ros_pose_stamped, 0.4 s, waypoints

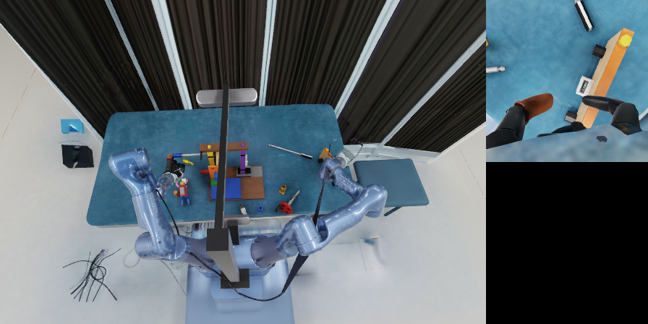R 420 -493 147, 16 31 -94, 65 -75 -14, 32, tips 3 100 113, -8 128 135, -13 79 74, -29 85 66, -47 88 59. L 457 286 228, 94 15 30, 30 4 -95, 18, tips -3 104 107, 14 124 133, 23 76 91, 36 82 75, 55 87 71. Camera -157 -29 1265, 47 -2 -88, -5 -100 -1
right_pose: {position: {x: 0.4202, y: -0.4934, z: 0.1473}, orientation: {x: -0.925, y: -0.335, z: -0.131, w: 0.122}}
right_gripper: {position: 0.0322}
right_thumb: {thumb_x: 0.0025, thumb_y: 0.1002, thumb_z: 0.1128}
right_index: {index_x: -0.0085, index_y: 0.1278, index_z: 0.1352}
right_middle: {middle_x: -0.0128, middle_y: 0.0786, middle_z: 0.0738}
right_ring: {ring_x: -0.0290, ring_y: 0.0846, ring_z: 0.0659}
right_little: {little_x: -0.0466, little_y: 0.0876, little_z: 0.0589}
left_pose: {position: {x: 0.4566, y: 0.2855, z: 0.2283}, orientation: {x: -0.452, y: 0.383, z: -0.526, w: 0.610}}
left_gripper: {position: 0.0181}
left_thumb: {thumb_x: -0.0033, thumb_y: 0.1043, thumb_z: 0.1074}
left_index: {index_x: 0.0145, index_y: 0.1244, index_z: 0.1332}
left_middle: {middle_x: 0.0228, middle_y: 0.0757, middle_z: 0.0914}
left_ring: {ring_x: 0.0364, ring_y: 0.0816, ring_z: 0.0755}
left_little: {little_x: 0.0548, little_y: 0.0874, little_z: 0.0714}

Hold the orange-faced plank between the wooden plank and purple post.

right_pose: {position: {x: 0.4427, y: -0.5217, z: 0.1262}, orientation: {x: -0.971, y: -0.193, z: -0.123, w: 0.064}}
right_gripper: {position: 0.0387}
right_thumb: {thumb_x: 0.0026, thumb_y: 0.1003, thumb_z: 0.1125}
right_index: {index_x: -0.0085, index_y: 0.1275, index_z: 0.1351}
right_ring: {ring_x: -0.0289, ring_y: 0.0846, ring_z: 0.0658}
right_little: {little_x: -0.0466, little_y: 0.0876, little_z: 0.0588}
left_pose: {position: {x: 0.4566, y: 0.2854, z: 0.2283}, orientation: {x: -0.452, y: 0.382, z: -0.525, w: 0.611}}
left_gripper: {position: 0.0000}
left_index: {index_x: 0.0144, index_y: 0.1238, index_z: 0.1331}
